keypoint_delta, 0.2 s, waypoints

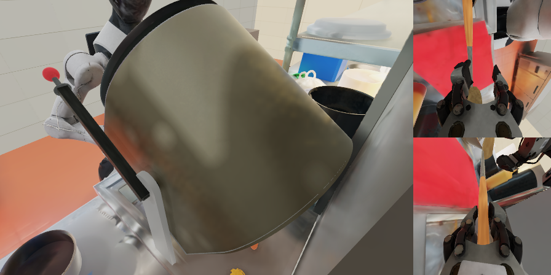R -118 615 807, 96 10 26, 21 -88 -42, 22. L -14 538 894, -45 88 14, -60 -42 68, 45. Camera 846, 0 60 80, 100 0 0

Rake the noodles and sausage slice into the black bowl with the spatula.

R493499498504481491496522507 L498469530502509486513503479
